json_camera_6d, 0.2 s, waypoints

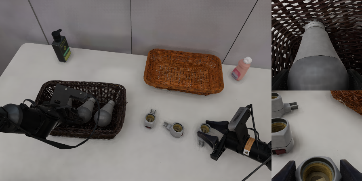R 235 130 685, -70 -27 67, 65 -63 43, 45. L -251 72 700, -13 -1 99, 95 28 13, 59. Camera 675, 0 -56 -83
{"right": {"position": [0.235, 0.130, 0.685], "rotation": [-0.309, -0.728, -0.612, 0.648, -0.632, 0.425], "gripper": 0.045}, "left": {"position": [-0.251, 0.072, 0.700], "rotation": [0.281, -0.959, 0.028, 0.950, 0.282, 0.132], "gripper": 0.059}}

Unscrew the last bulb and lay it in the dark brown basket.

{"right": {"position": [0.232, 0.137, 0.686], "rotation": [-0.317, -0.736, -0.598, 0.638, -0.632, 0.440], "gripper": 0.043}, "left": {"position": [-0.251, 0.071, 0.700], "rotation": [0.288, -0.957, 0.022, 0.948, 0.288, 0.132], "gripper": 0.057}}
